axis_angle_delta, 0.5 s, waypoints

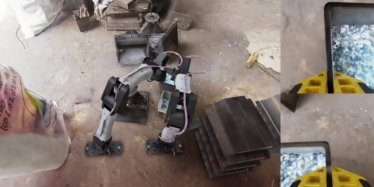R 397 -290 125, 59 -18 -79, -37 -92 -7, 4. L 396 -172 120, 38 -29 -88, -38 -92 13, 4. Camera -193 -42 921, 51 0 -86, -2 -100 -1

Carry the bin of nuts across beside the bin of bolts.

right position: -0.2 0.8 -2.8; rotation: 0.64 0.65 0.40 4.6; gripper: 0.0
left position: 0.0 1.1 -2.2; rotation: 0.87 0.20 0.44 4.0; gripper: 0.0
